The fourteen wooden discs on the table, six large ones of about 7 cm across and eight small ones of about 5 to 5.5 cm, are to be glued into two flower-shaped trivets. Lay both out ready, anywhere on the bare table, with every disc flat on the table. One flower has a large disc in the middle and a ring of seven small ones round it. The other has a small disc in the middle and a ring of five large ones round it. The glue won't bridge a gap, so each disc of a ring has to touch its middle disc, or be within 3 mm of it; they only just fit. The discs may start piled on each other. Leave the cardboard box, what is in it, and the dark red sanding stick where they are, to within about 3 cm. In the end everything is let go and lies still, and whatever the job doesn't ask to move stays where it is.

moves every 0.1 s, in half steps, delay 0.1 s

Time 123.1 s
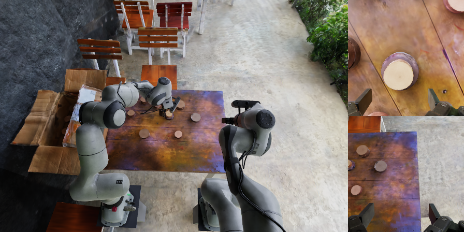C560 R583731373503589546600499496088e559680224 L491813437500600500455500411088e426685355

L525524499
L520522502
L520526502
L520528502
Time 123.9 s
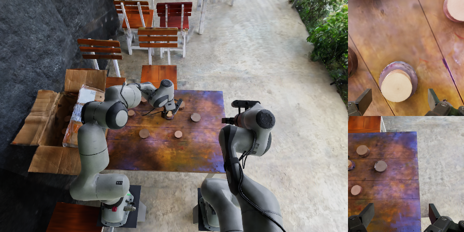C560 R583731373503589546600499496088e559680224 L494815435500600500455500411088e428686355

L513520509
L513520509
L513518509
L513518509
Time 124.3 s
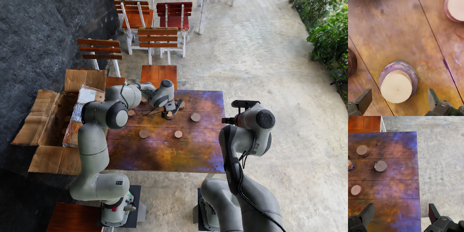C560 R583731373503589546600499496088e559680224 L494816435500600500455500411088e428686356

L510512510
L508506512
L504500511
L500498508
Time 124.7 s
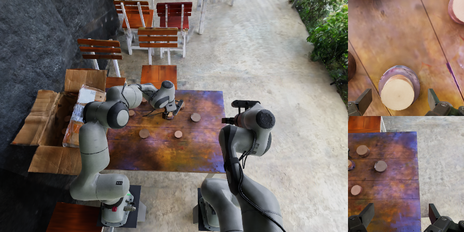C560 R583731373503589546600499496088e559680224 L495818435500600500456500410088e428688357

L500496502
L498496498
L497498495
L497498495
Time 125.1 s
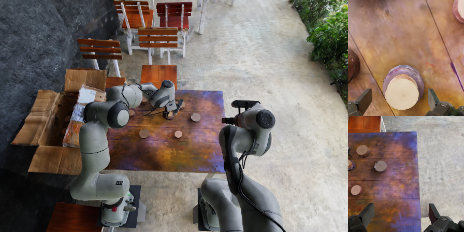C560 R583731373503589546600499496088e559680224 L496818436501600501456501410088e428689358

L495498495
L495498495
L495498495
L496498497
L498496498
L498496498
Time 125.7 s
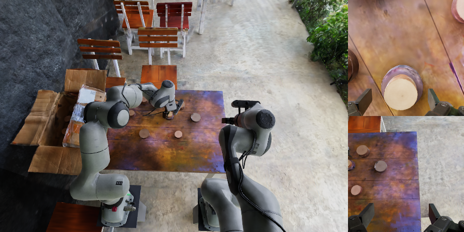C560 R583731373503589546600499496088e559680224 L495818436500600500456500410088e429689358

L498496498
L498496498500500502460
L498496498500500502460
L498496500500500500460
L500496500500500500460
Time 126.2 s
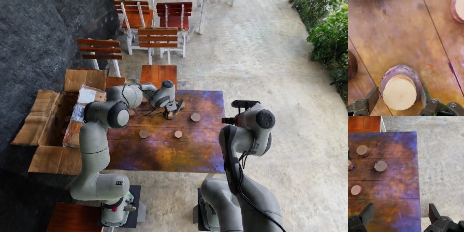C560 R583731373503589546600499496088e559680224 L495818435500600500456500410063e429689358

L500496502500500500460
L500496502500500500460
L500496500500500500460
L500498500500500500460
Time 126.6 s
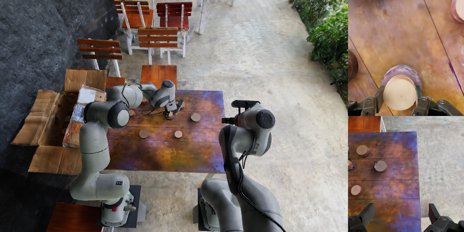C560 R583731373503589546600499496088e559680224 L495818436500600500456500410051e429689357

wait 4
L498488498
L498474498
L483460491498510500490
L468448484498520500490
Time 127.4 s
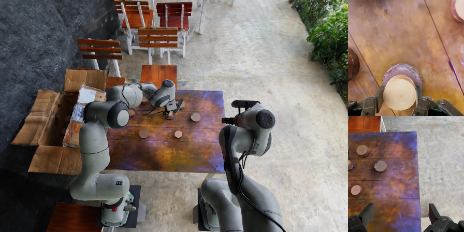C560 R583731373503589546600499496088e559680224 L495816436499600501455500411051e428687356

L445460469498532498490
L421476454496540497490
L418492448497538495490
L415502445497538493490
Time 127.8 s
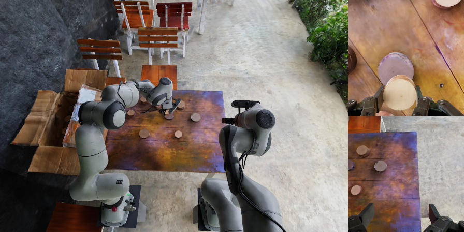C560 R583731373503589546600499496088e559680224 L488811435497600500443499418051e425683353

L419506446499540494490
L428504448499538494490
L426502449501540494490
L424500451501542494490
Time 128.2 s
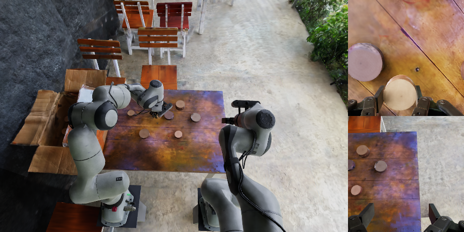C560 R583731373503589546600499496088e559680224 L475813429497600498430497429051e418678350

L431498454503540494490
L425500455503540494490
L425500455505542495490
L431500458505540495490
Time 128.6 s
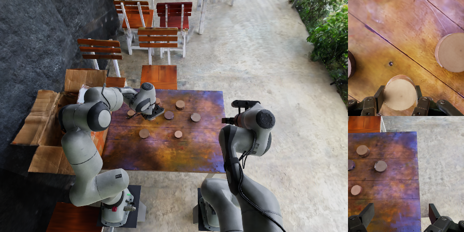C560 R583731373503589546600499496088e559680224 L462814423498600497416497445051e412674345

L444512463505536495490
L461520468505530495490
L476526475505526495490
L491520482505520495490
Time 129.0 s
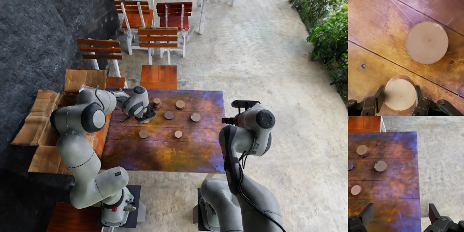C560 R583731373503589546600499496088e559680224 L453816419498600498410497457051e408673342

L501520486505514495490
L506520489505508495490
L510520492505506495490
L512522492505506495490
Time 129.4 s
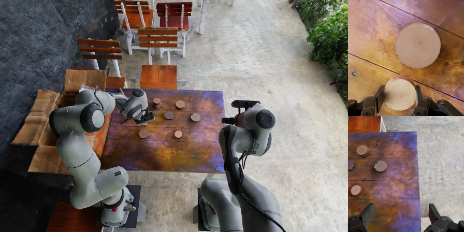C560 R583731373503589546600499496088e559680224 L451818416497600498408497461051e407673342

L513520494505504495490
L518520493505502495490
L520520492503502494490
L522518490503502494490
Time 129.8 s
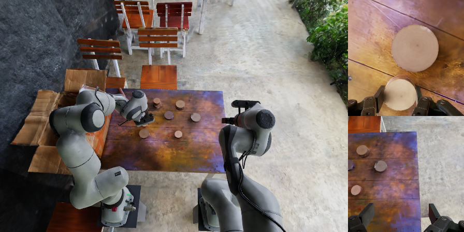C560 R583731373503589546600499496088e559680224 L451820415497600498407497463051e407673342

L520516494503500493490
L519514497505500493490
L516512499505500493490
L516512501505500495490
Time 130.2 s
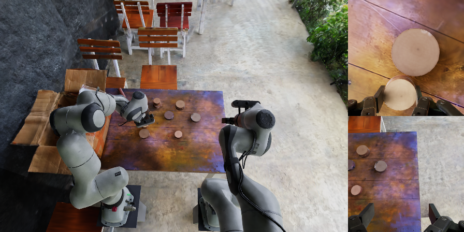C560 R583731373503589546600499496088e559680224 L452821414497600498407497463051e408673342

L516510501503500494490
L516510501503500494490
L514510501503500494490
L510510500
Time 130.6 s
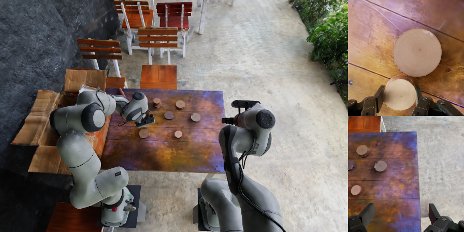C560 R583731373503589546600499496088e559680224 L453821414498600499407498463051e408673343

L506508499
L502504500
hold
L499498504
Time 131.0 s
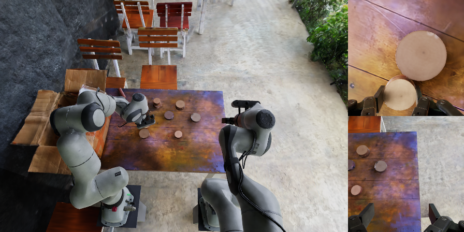C560 R583731373503589546600499496088e559680224 L454822413500600500407500463051e407674343

L499496504
L499496504
L499496504
L499496504
L499496504
L499496504
L498496502
L498498502
hold
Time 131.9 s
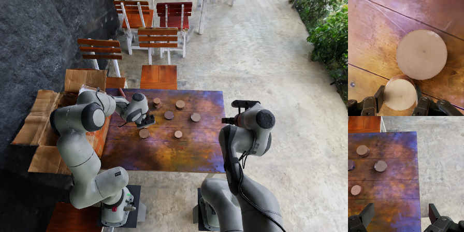C560 R583731373503589546600499496088e559680224 L454822414500600500407500463051e407674344

hold
L501498496
L503498494
L503498493
L506498491
L506498491
L506498491
L504500491
L504500491
L504500491
L502500490
L500500492
L497498493
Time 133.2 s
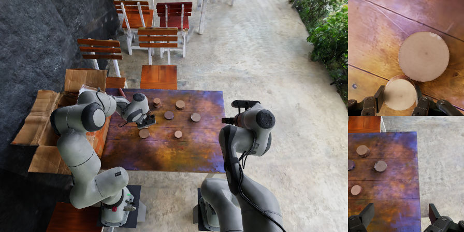C560 R583731373503589546600499496088e559680224 L455822413500600500407500463051e407674344

L496498497
L496496499
L496496501
L496496501
L496496501
L498496500
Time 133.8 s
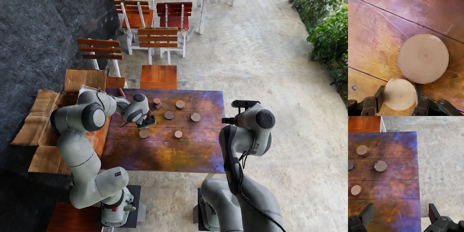C560 R583731373503589546600499496088e559680224 L455822413500600500407500463051e408674343

hold
hold
hold
hold
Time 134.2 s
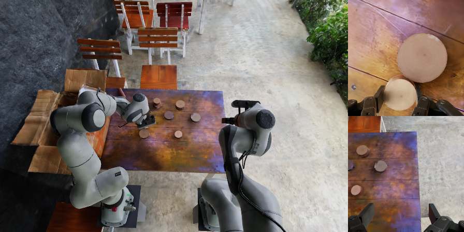C560 R583731373503589546600499496088e559680224 L455822412500600500407500464051e408673343

hold
hold
L500502500500500500537
L500502500500500500537
L500502502500500500537
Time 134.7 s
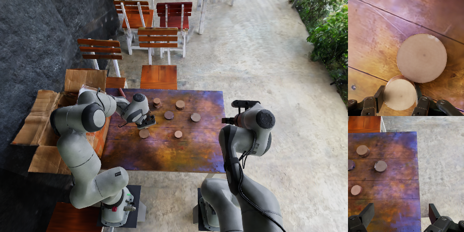C560 R583731373503589546600499496088e559680224 L455822412499600500407500463056e408673343

L500500502500500500528
L500500502500500500517
L500500502500500500505
L500500502
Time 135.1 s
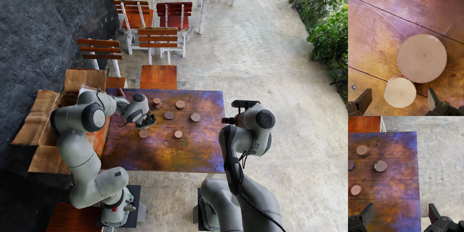C560 R583731373503589546600499496088e559680224 L455822412499600500407500463088e408673343

L500500502
L500500502
L500500502
L500500502
L500500502
L500500502
L500488502
L502476502
L502456511500496500500
L505438515498494500500
L507438538498490500500
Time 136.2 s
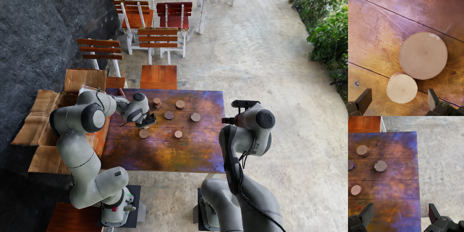C560 R583731373503589546600499496088e559680224 L455819414500600501408500462088e408672342

L511444561496486501500
L514456574496486501500
L523470584494482499500
L532480590494480497500
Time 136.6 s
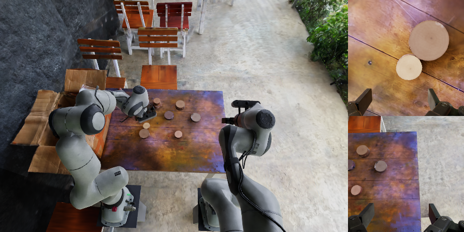C560 R583731373503589546600499496088e559680224 L455810422498600503410500456088e409670340

L537490595493478495500
L533506571491484494500
L533518575491484494500
L533524582491482494500
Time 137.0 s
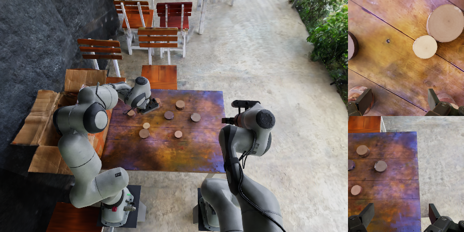C560 R583731373503589546600499496088e559680224 L457804434497600504414500448088e411673343

L535524594491478494500
L531524575491482494500
L532526579491482494500
L532528579491482494500
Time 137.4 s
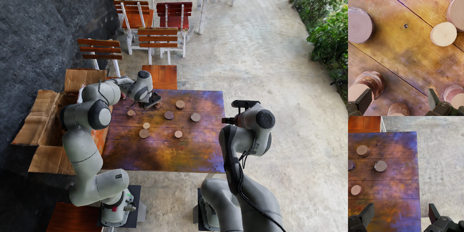C560 R583731373503589546600499496088e559680224 L460804445498600504419500441088e412679349

L529528581491482494500
L529528575491482496500
L527532564491484496500
L524532553491486496500
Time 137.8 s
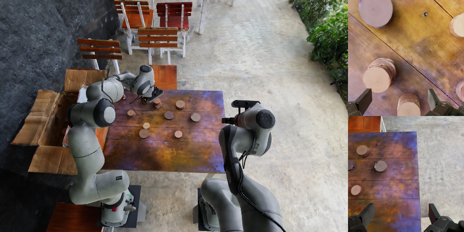C560 R583731373503589546600499496088e559680224 L462803456498600504424501435088e415685355

L520532545491490496500
L518532536491490496500
L515530529491492496500
L514530523491492496500
